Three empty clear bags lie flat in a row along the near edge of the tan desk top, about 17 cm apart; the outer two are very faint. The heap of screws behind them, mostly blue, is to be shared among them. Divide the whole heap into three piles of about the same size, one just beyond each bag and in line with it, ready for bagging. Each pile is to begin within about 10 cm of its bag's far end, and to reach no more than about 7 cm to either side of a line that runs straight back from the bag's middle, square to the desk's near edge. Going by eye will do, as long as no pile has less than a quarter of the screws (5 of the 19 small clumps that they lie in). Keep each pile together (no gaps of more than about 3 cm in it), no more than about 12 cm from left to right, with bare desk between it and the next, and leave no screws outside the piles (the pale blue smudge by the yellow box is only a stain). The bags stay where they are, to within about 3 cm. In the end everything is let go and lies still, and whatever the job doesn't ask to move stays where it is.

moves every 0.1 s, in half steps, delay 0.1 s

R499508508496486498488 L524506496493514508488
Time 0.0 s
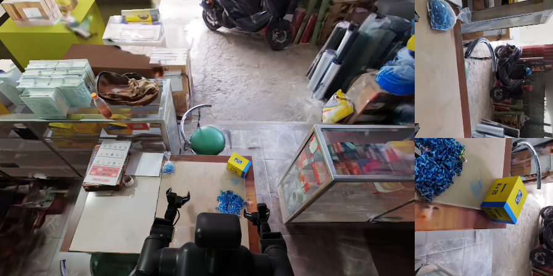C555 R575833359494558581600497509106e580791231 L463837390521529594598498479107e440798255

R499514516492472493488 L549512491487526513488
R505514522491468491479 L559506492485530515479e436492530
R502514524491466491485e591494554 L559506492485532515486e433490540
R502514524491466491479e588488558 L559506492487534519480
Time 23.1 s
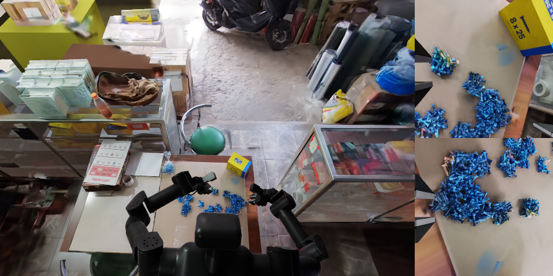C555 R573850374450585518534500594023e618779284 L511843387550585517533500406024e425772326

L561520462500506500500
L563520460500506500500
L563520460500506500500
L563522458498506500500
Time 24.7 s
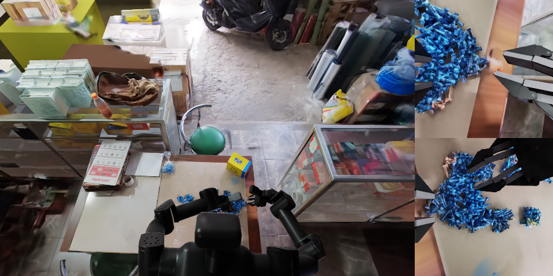C555 R572855373446583515525499597023e616780286 L547864366552585512522500402024e452783323

R500538500500484504500 L479506489
R500530502500492502500 L463504488
R500520504 L453504485
R498516504 L443506486500502502500
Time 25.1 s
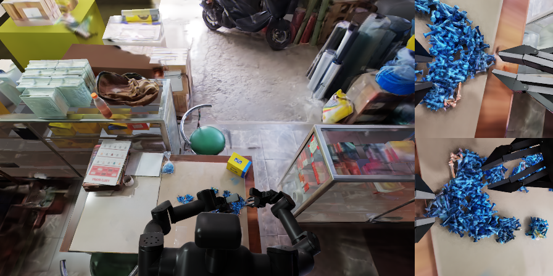C555 R571862373443581510518500598023e613781290 L543864364552585511522500402024e447784322

R496514502 L437504486
R484508501 L435504490500502500500
R476502500 L434506494498504500500
R464500500 L432508500
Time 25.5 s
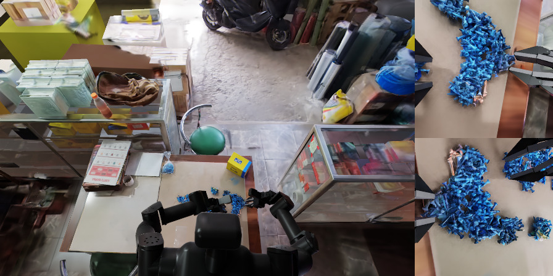C555 R570864373443581511518500598023e611782291 L532864362553584510520500402024e436783320

R458502497 L429508505
R452502495 L429508509500502504500
R450500495 L433506510
R450500497 L453482517502494502500
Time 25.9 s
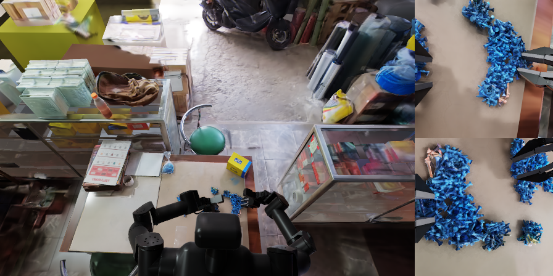C555 R562864373443582511518500598023e609784291 L520864363553584509518499402024e427780319

R450502497 L471460520502488502500
R478480497500506500500 L493466516500492498500
R506456498500512500500 L497486508
R528444504500512496500 L480476531500494500500
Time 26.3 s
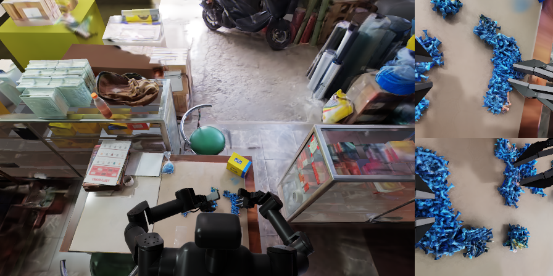C555 R555861373443582512521500598023e608785289 L515859365552585512523499403024e422778318

R532444504500510496500 L466452558500490500500
R530442504500510496500 L459438579504488500500
R532444502498510496500 L459438577504488500500
R528442504500510496500 L459438573502488500500
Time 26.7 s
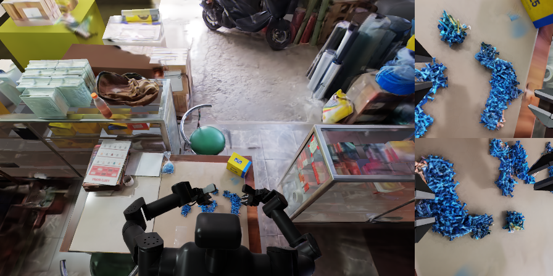C555 R562850373447583516529500596023e614782286 L509851375551585514529499404024e420774321

R530442506500512494500 L459438575502488500500
R516466503500506498500 L475462550502494500500
R504488500 L489486521
R500502498 L498498504
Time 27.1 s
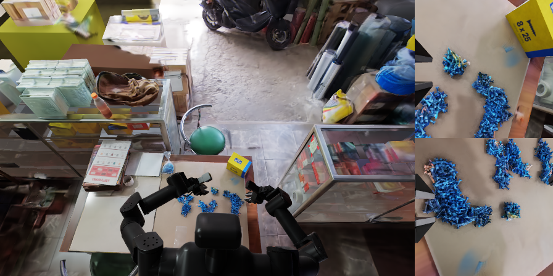C555 R566841374450585519535500594023e617780285 L503842386550585518534499406024e418770324

hold
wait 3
R479506509500498500492
R459512515500494500492
R441516520500492500494 L501516486500504500491
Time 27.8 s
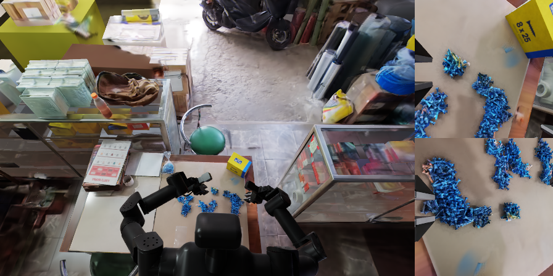C555 R564842375450585518534500594018e616780286 L503842387550585518534500406024e418770324

R436518524500492500500 L504532472500508500491
R432518526500492500500 L505548458498510502494
R434516526500492500500 L505554454498512502500
R434516526502492500500 L507556458498514500500
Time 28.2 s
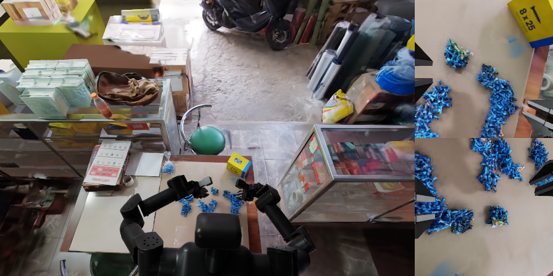C555 R551846379449585515528500596015e608783293 L504848382551585515528500404016e418771322

R434518526502492500500 L505558460498512500500
R434520524500494500500 L504560470498512502500
R436520524500494500500 L506560476498512502500
R438528524502492500500 L503542488500506500500
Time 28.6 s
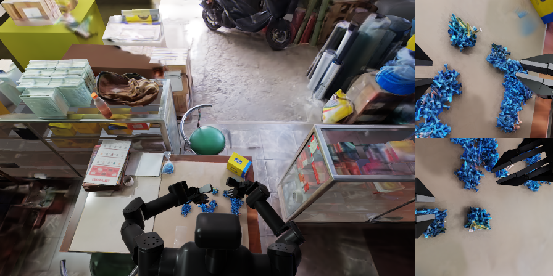C555 R538851384448585513524500597015e598785301 L505859376552585510519500402016e419774321

R442536524502492498500 L503528492
R459544515500494498500 L500520496
R471548510500494500500 L500516494
R490540505 L488510493
